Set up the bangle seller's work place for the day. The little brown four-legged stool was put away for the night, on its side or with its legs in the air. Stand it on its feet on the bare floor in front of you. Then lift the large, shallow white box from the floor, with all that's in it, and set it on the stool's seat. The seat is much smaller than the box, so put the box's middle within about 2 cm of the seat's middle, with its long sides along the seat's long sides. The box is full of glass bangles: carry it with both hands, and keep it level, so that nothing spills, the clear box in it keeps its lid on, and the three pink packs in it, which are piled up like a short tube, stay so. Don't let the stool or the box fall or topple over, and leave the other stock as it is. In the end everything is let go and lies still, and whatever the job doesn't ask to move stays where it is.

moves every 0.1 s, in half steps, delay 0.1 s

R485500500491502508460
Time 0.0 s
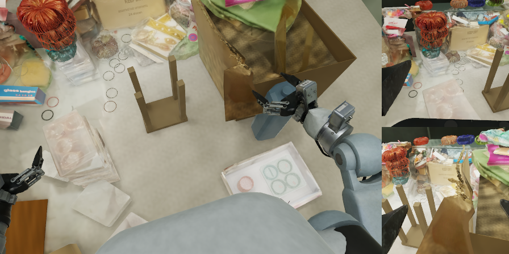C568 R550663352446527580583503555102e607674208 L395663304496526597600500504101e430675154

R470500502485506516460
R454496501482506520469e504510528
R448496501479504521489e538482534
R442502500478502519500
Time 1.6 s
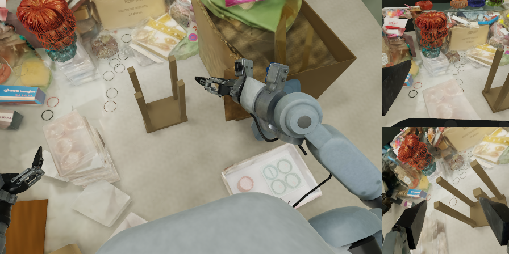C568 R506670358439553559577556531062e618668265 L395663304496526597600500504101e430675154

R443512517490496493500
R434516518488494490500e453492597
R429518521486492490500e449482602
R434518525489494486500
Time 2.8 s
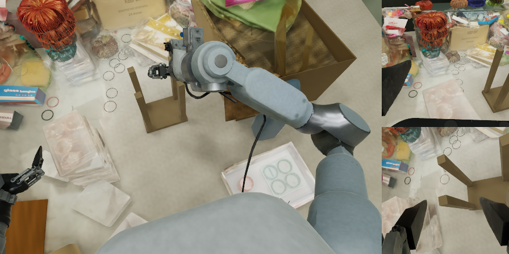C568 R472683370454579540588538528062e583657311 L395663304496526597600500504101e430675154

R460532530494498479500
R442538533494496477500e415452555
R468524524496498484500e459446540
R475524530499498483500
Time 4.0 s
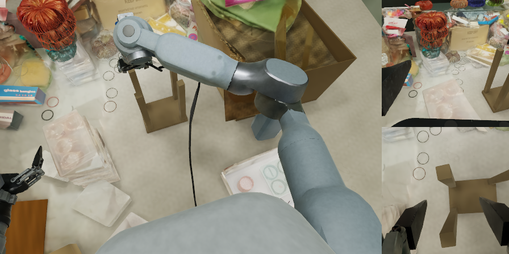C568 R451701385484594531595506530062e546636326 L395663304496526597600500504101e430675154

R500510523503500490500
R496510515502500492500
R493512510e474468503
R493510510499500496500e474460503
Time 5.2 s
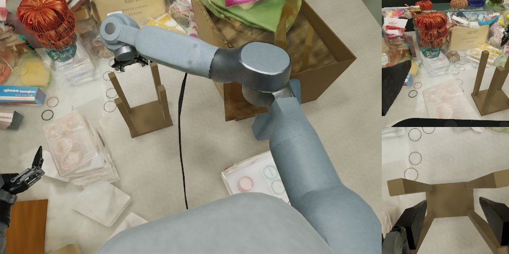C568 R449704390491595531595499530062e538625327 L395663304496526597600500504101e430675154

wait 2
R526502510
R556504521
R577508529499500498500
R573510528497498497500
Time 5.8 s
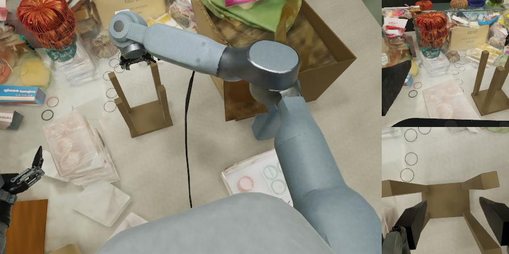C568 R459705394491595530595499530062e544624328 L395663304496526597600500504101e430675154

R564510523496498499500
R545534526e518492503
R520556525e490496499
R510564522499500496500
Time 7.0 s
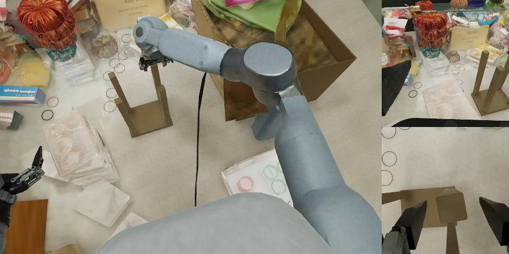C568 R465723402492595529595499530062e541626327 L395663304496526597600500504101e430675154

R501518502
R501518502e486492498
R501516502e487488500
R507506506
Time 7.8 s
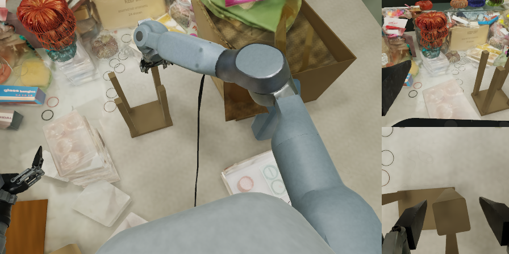C568 R465726402492596528595499531062e538626327 L395663304496526597600500504101e430675154

R502500501500500500460
R500500500500500500460
R502500501500500500467
R503500503500500500475
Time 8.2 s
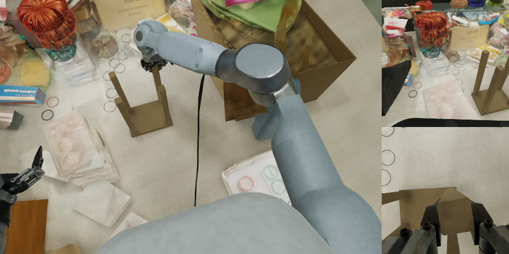C568 R465726402491596528595499531025e539625327 L395663304496526597600500504101e430675154

R503500503500500500475
R504500501500500500475
R502484501504498501490
R500470500510498503490
R495454494515494504490
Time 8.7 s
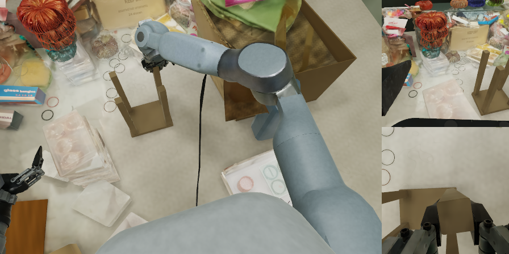C568 R466724402491594532595498532025e544623328 L395663304496526597600500504101e430675154

R489444488517490507490
R482448476518484509490
R475454464518480511490
R473466450516476511490
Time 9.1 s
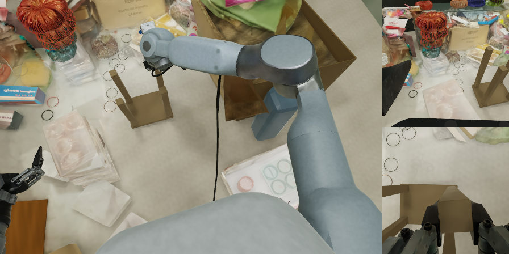C568 R466717398484589542591497541024e555619329 L395663304496526597600500504101e430675154

R473472448515474513490e548470499
R477476452515476513490e546474499
R480478455515476513490
R479482456515476513490
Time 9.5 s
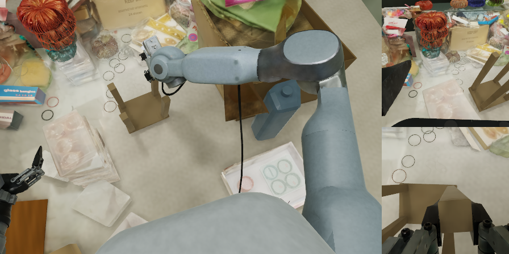C568 R465716390473584547585498553024e563616329 L395663304496526597600500504101e430675154

R479484458511480512490
R477484470507486510490
R479482479509488511490
R482482484509490511490
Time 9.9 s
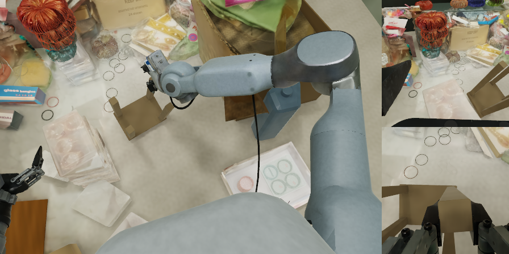C568 R463715383463579549578498563024e569616328 L395663304496526597600500504101e430675154

R484486483507492510490
R482488482505492510490
R481484488505492510490
R482484491509492511490e520516495
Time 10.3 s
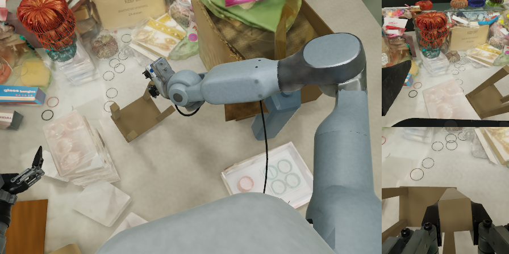C568 R463716380458576549575498567024e573617327 L395663304496526597600500504101e430675154

R482484491514492517490e525524493
R482486489512494516490
R482486491505496510490
R482484497500498506490
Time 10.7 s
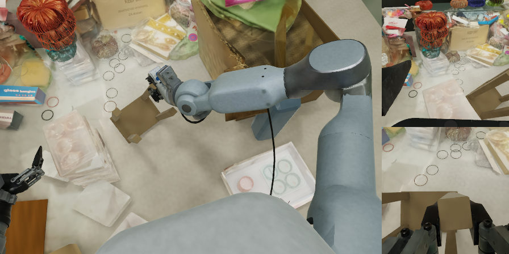C568 R463717378452570553572498569025e576620327 L395663304496526597600500504101e430675154

R482480503
R484480504
R486478506
R486480504
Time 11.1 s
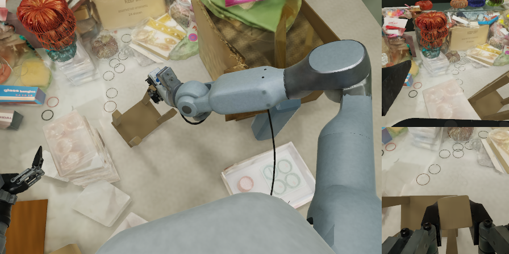C568 R462716378451570552572499569025e576620326 L395663304496526597600500504101e430675154

R491486504
R495492503
hold
hold
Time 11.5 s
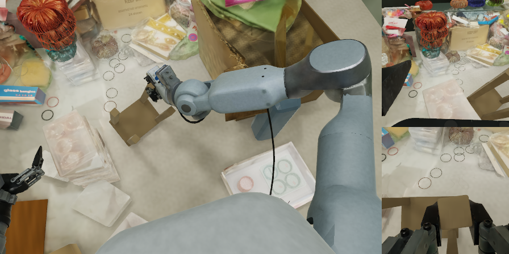C568 R461714378450569552572499569025e576620327 L395663304496526597600500504101e430675154

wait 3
R500506500500500500507
R500514500
R501522498
R505530497
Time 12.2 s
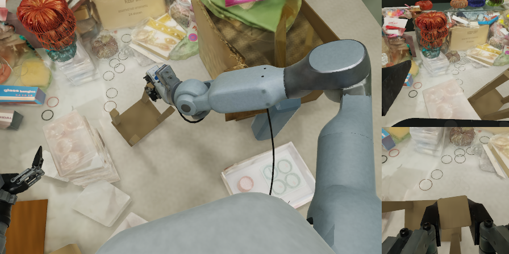C568 R460714380449567554572500569026e577620326 L395663304496526597600500504101e430675154

R517532476
R531532457499498498500
R546536441
R551540432497498497500
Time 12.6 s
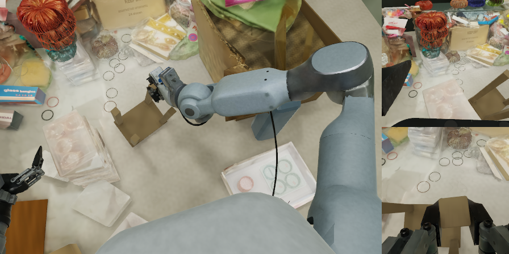C568 R464715377449565556573499568025e580622325 L395663304496526597600500504101e430675154

R553542426e552528480
R558548423497498497500e555534474
R562556422
R565564421495500496500
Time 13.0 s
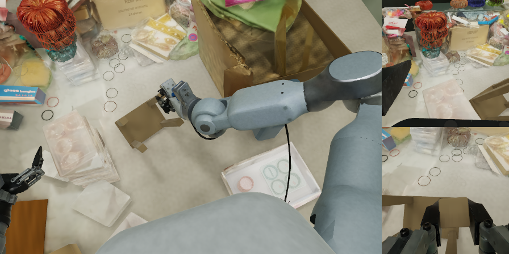C568 R473716367446562558573499569026e590625321 L395663304496526597600500504101e430675154

R567572421495498494500
R569578420493498494500
R556572437490500491500e529528479
R558580436490500491507e528532477
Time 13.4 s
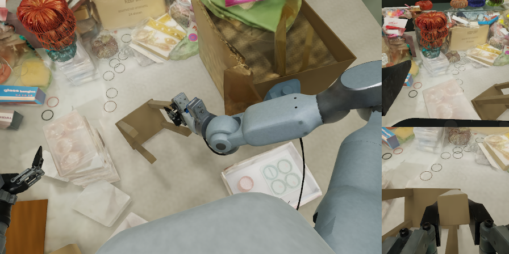C568 R480721359445560558572500569026e597628317 L395663304496526597600500504101e430675154

R561578432493500494500
R556576437492500491500
R556578437492500491500
R553568440497498495500
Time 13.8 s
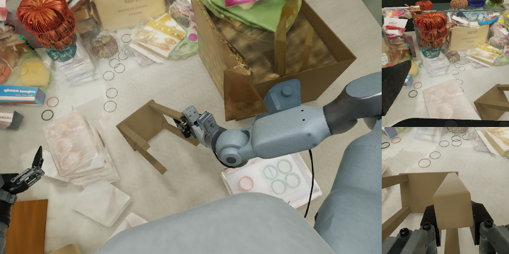C568 R487727352445559559573500569026e601632314 L395663304496526597600500504101e430675154

R550564444495498494500
R550570442493500494500e521530477
R547566445e522534473
R544564448495500494500
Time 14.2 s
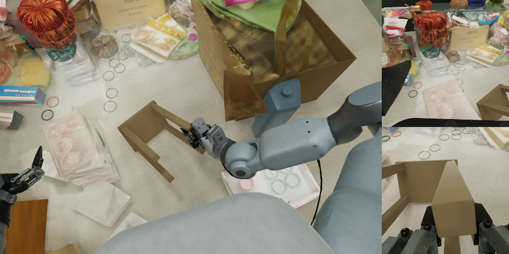C568 R494735345444559559572500569025e604636310 L395663304496526597600500504101e430675154

R544568450
R546572449499500498500
R546574449
R546578449495498494500
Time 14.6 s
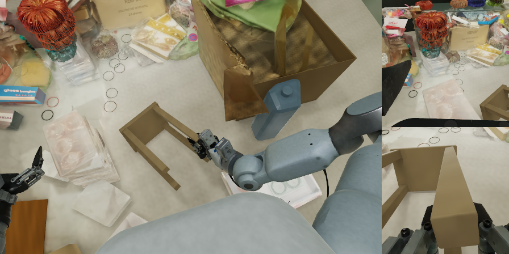C568 R501745338444558559573500569024e606642307 L395663304496526597600500504101e430675154

R539574453499498498500
R539576451e505542476
R537580450e504546472
R533576458499498498500
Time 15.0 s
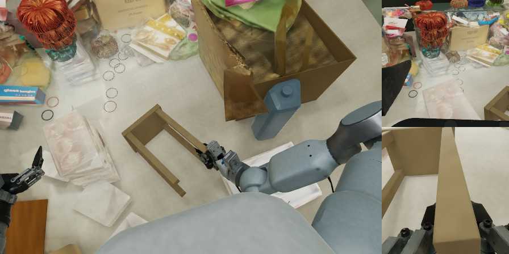C568 R505755333444557560573499569025e606647304 L395663304496526597600500504101e430675154

R530570461
R523556465
R519548470
R517544472499500498500e505530474
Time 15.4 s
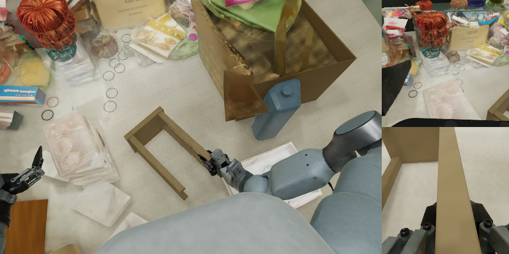C568 R509764330443556560572499569025e605653300 L395663304496526597600500504101e430675154

R517542472e508530471
R516538473
R515534477
R515530477
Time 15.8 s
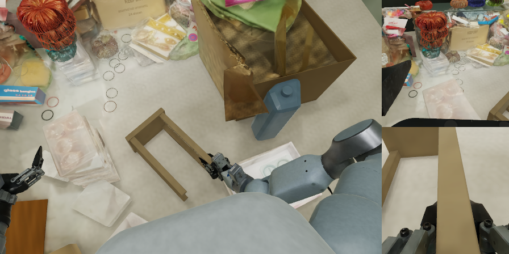C568 R510768329443556561573499569025e606657298 L395663304496526597600500504101e430675154

R512530479
R512530479e509518478
R512528479e512518474
R512520481
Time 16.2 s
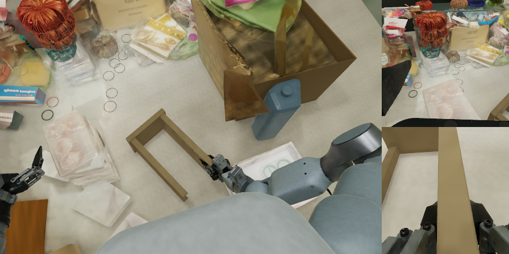C568 R510770328443555561573499569026e606659296 L395663304496526597600500504101e430675154

R512518481
R512516481
R512516481
R512516481
R511516482
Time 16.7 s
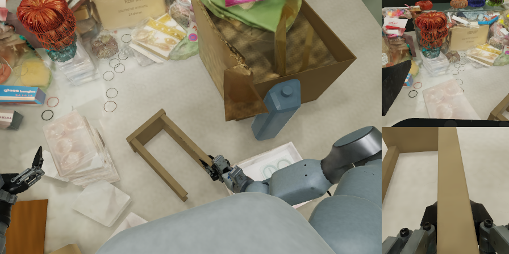C568 R510771328443556561573499569026e606659295 L395663304496526597600500504101e430675154

R509514484
R508510488
R505508489
R505508489
R505508491
R505508491
R505506491
R505506491
R505506491
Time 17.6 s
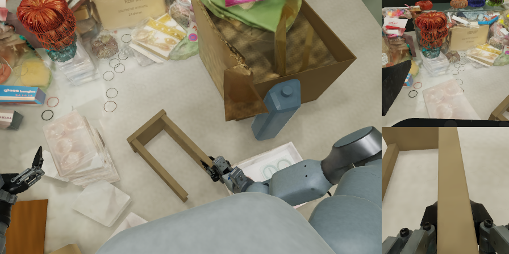C568 R511771327444556560573499569026e606659295 L395663304496526597600500504101e430675154

R502506494
R502506494
R502504494
R502504494
R502504494
R502504494
R502504494
R502504494
R502504494
R501504496
R501504496
R501504496
R501504496
R501504496
R501504496
R501504496
R501504496
R501504496
R501504496
R501504496499498502540
R501504496499498502540
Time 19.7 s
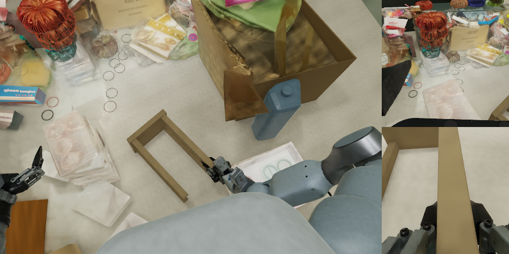C568 R512773325443557559572499570035e607660295 L395663304496526597600500504101e430675154

R498496508502502501534
R494490513501502502515
R491490508501500502505
R494494507
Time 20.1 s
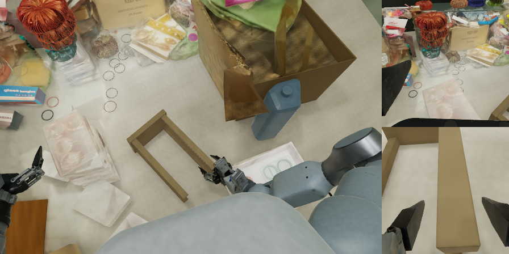C568 R512773325443557560572499569068e607660294 L395663304496526597600500504101e430675154

R497496503
hold
R515482484
R530468467
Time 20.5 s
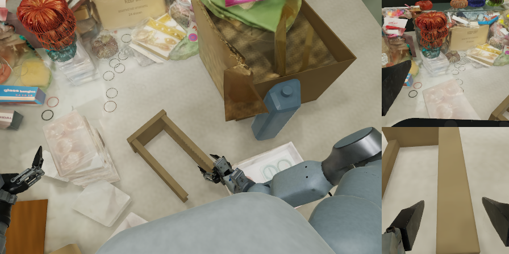C568 R512771325443556560572499569068e609658293 L395663304496526597600500504101e430675154

R550458450501498498500
R552452442502496499500e562462460
R535472458512490493500e542482464
R514492481520484487500
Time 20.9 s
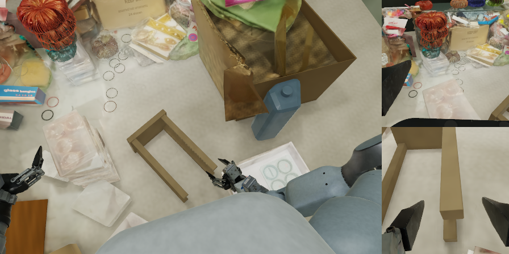C568 R521762316442554561568491573068e616653290 L395663304496526597600500504101e430675154

R502500494524478482500
R505504497525478480500
R505502497521478479500
R505502497519478476500
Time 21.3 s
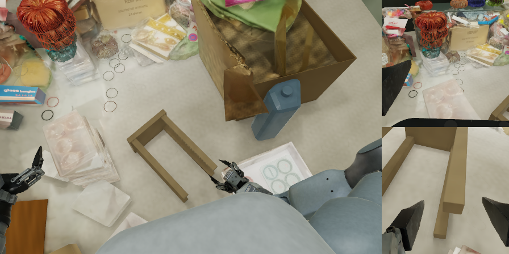C568 R520762315439552560555473579068e617652289 L395663304496526597600500504101e430675154

R507498498517476476500
R506498495514476475500
R505496497512476474500e517474499
R503494497510476474500e518472497
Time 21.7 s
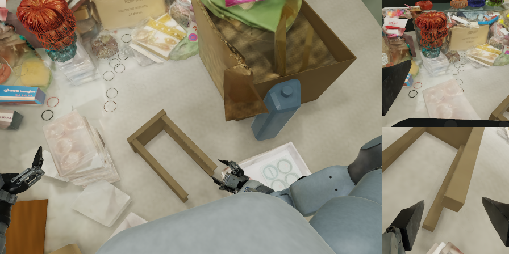C568 R520762314439557555533455583068e618648290 L395663304496526597600500504101e430675154

R504492499508476473500
R501488498505474474500
R501488498503474474500
R501488496502474473500
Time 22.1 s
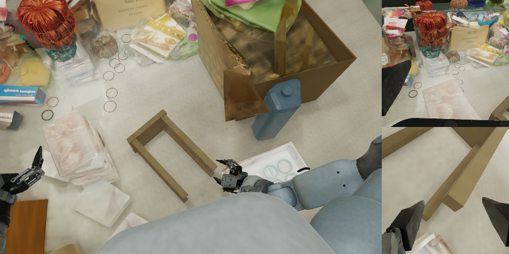C568 R520761314442567546508448585068e621642291 L395663304496526597600500504101e430675154

R499484498499474475500
R498482499497474474500
R495478503497472476500
R491474504496472478500
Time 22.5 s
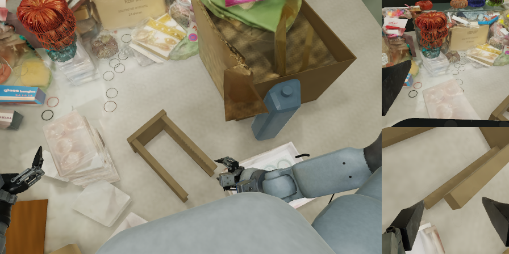C568 R519758312447578533481451585068e621635294 L395663304496526597600500504101e430675154

R486468511494472477500
R477464514492472477500
R454452530494472479500e473480536
R438444540493470481500e459484548
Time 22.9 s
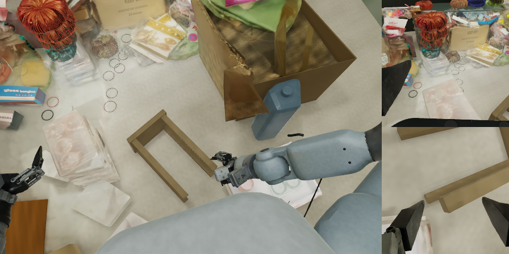C568 R516753314457589517456463582068e618629300 L395663304496526597600500504101e430675154

R431448551497478489500
R436462556500486492500
R444476548496490493500
R465484536499494496500
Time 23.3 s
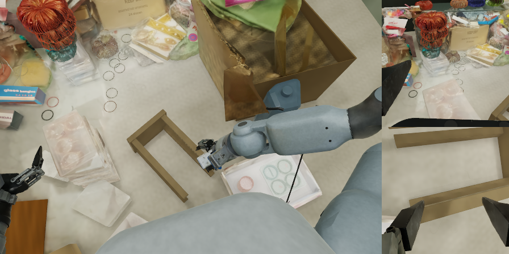C568 R501744323462592509443469576068e607627310 L395663304496526597600500504101e430675154

R464488539501496496500
R456494537497496495500
R439486553499494498500
R464492537
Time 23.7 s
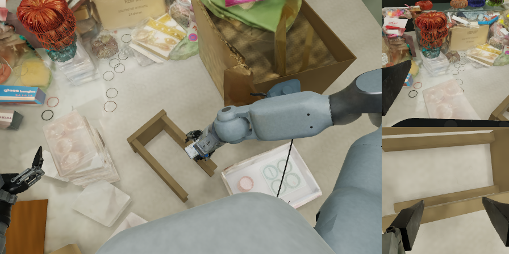C568 R493743328464593506439472574068e599627316 L395663304496526597600500504101e430675154

R464498537501498498500
R455504539497498495500
R439500551499496498500
R464498539e465512513
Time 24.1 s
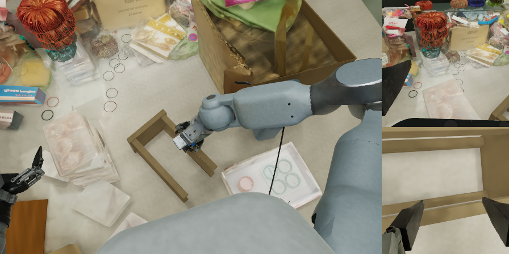C568 R483742337465594504437473572068e589628321 L395663304496526597600500504101e430675154

R468506537e466516511
R457512540499500498500
R442512548499498498500
R465508536
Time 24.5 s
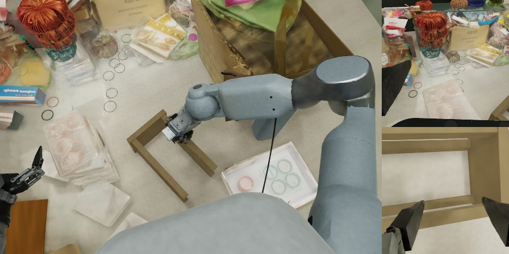C568 R474744344466594503435474572068e579630324 L395663304496526597600500504101e430675154

R468512537499500498500
R462520537
R452518544500498500500e442526506
R469516535
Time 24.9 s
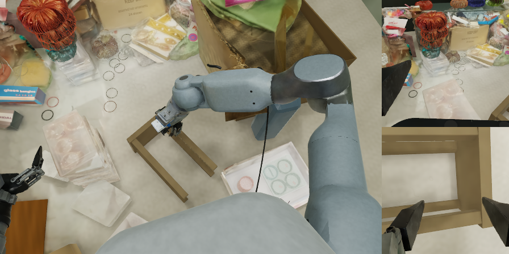C568 R466746351466594502434475571068e569632326 L395663304496526597600500504101e430675154

R477516529
R479514523499500498500
R479512521
R484510518
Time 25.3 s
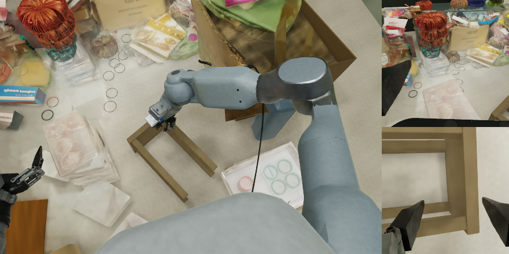C568 R462748355467594502433475570068e563635326 L395663304496526597600500504101e430675154

R490510514
R491510510
R490508507
R490508507
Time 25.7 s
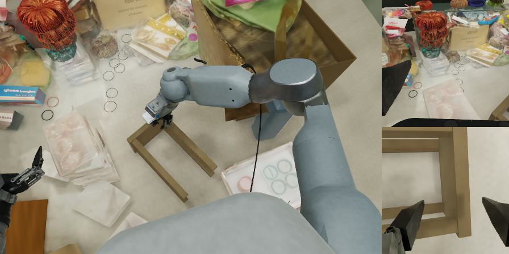C568 R459750358467594502434475571068e559636326 L395663304496526597600500504101e430675154

R491508508
R492506506
R497504503
hold
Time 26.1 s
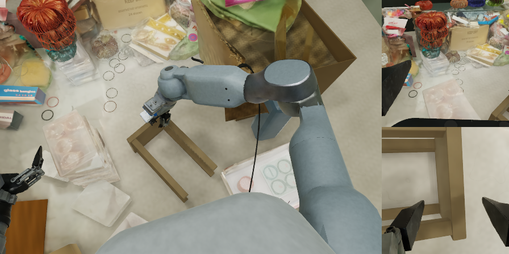C568 R458750359467594502434475571068e557637326 L395663304496526597600500504101e430675154

R501504498
R501504496
hold
hold
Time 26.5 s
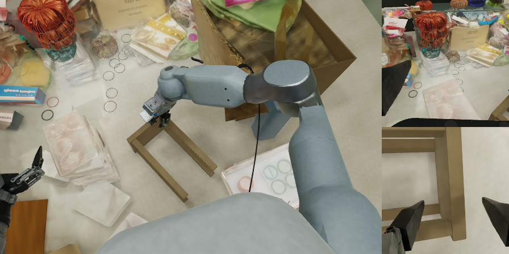C568 R458751359467595501433476571068e554638326 L395663304496526597600500504101e430675154

hold
R491516502497498497500
R484534504495498494500
R480554505
R488560505499502496500
R491556504
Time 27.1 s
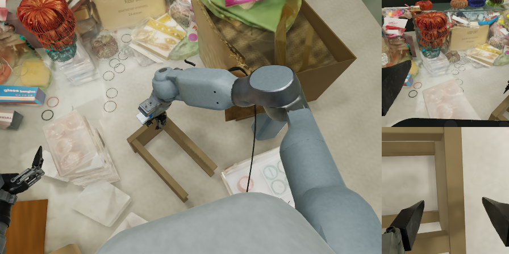C568 R454759358469595499433479571068e548642324 L395663304496526597600500504101e430675154

R494532507
R498528508e486530485
R498528508e487532486
R492528498
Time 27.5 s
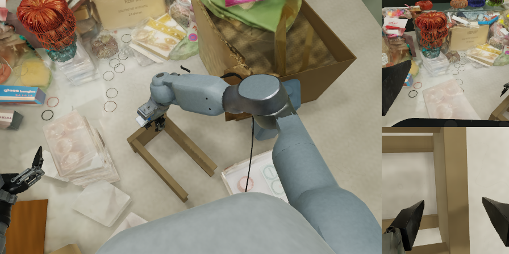C568 R453765359470596499432480571068e543647322 L395663304496526597600500504101e430675154

R492520500
R495516503
R497514503
R497516503
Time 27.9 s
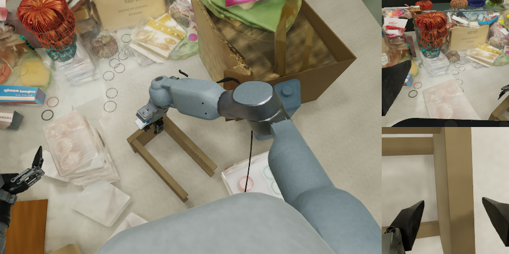C568 R451769359470595499433480571068e540650320 L395663304496526597600500504101e430675154

R497516503
R499514504
R501508504
R501504504e500510494
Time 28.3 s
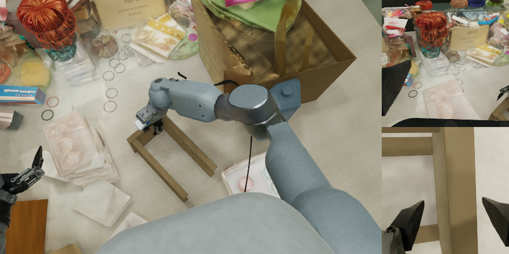C568 R451771359470595499433480571068e539652319 L395663304496526597600500504101e430675154

Re501510496
hold
R503500503
R503500503
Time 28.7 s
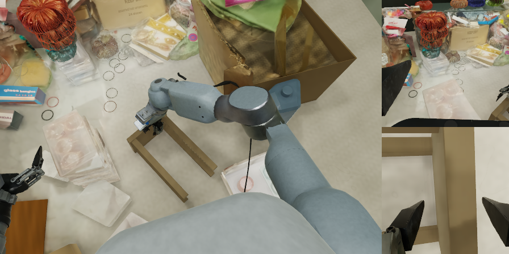C568 R450771359470595499433480571068e539653318 L395663304496526597600500504101e430675154

R503500503
hold
hold
hold
